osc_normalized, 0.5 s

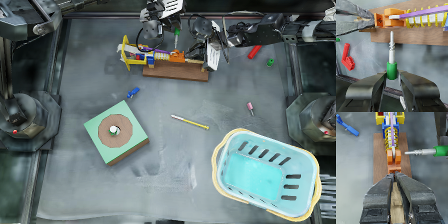R 206 -47 96, 9 77 -63, 99 -10 1, 0. L 300 -12 102, -9 -47 -88, 9 88 -48, 16. Camera -248 -5 862, 32 2 -95, 2 -100 -2

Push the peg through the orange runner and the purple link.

[-0.003, 0.023, 0.010, 0.000, 0.000, 0.000, 1.00, -0.006, 0.002, -0.003, 0.000, 0.000, 0.000, 1.00]
